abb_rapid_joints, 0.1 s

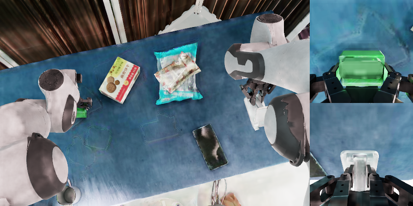R joints -7 48 -7 -107 -2 126 -58, 459 -390 122, -50 -1 -86, 3 -100 -1, 19. L joints 6 60 -5 -104 17 163 -48, 584 245 36, -1 2 -100, -18 -98 -1, 64. Camera 252 17 1245, 23 -5 -97, -21 -98 0
T_ROB_R: MoveAbsJ [-6.6,48.1,-7.1,-107.2,-2.3,125.7,-57.9], vmax, fine, tool0;
T_ROB_R: g_MoveTo 19.2;
T_ROB_L: MoveAbsJ [5.9,59.8,-4.7,-104.2,17.4,162.6,-48.0], vmax, fine, tool0;
T_ROB_L: g_MoveTo 64.2;

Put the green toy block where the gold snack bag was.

T_ROB_R: g_MoveTo 0.1;
T_ROB_L: MoveAbsJ [7.4,61.0,-5.9,-102.6,17.5,162.2,-46.1], vmax, fine, tool0;
T_ROB_L: g_MoveTo 24.0;
